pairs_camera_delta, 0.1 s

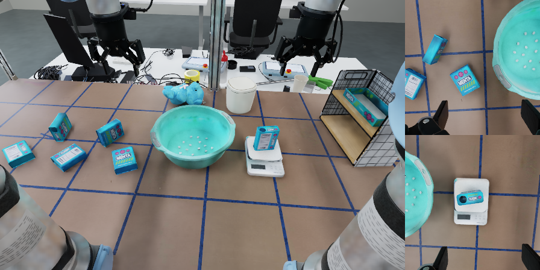R 274 -173 661, -4 75 66, 100 4 1, 88. L -239 -182 683, -1 70 71, 99 9 -8, 87. Camera 674, 1 -74 -67

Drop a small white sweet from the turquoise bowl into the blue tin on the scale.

R: position x=-7 y=+3 z=+2 grip=-40 | L: position x=-6 y=+8 z=+1 rotation rx=-0.1 ry=-1.0 rz=-1.0
